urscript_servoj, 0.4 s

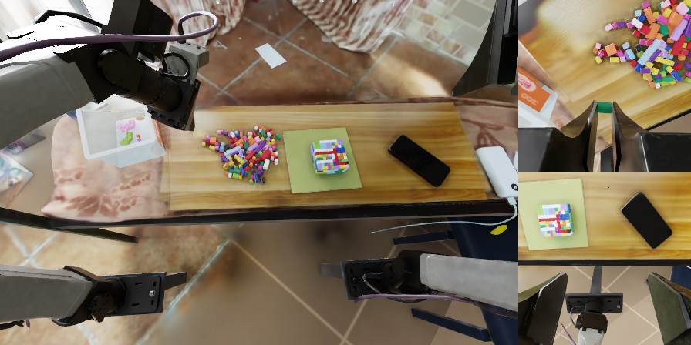R joints -12 85 111 -87 -5 -10, 273 -359 317, 49 -1 -87, -2 -100 0, 87. L joints -25 98 81 -46 5 3, 348 135 141, 39 -27 -88, -50 -86 4, 14. Camera 55 2 557, 37 -4 -93, -6 -100 3
servoj([-0.2107, 1.4879, 1.9441, -1.5271, -0.0944, -0.1706]) # right
rq_move(0) # right
servoj([-0.4322, 1.7048, 1.4169, -0.7987, 0.0792, 0.0607]) # left
rq_move(213) # left

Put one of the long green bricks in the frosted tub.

servoj([-0.2923, 1.5801, 1.3417, -0.7788, 0.0460, 0.0375]) # left
rq_move(255) # left
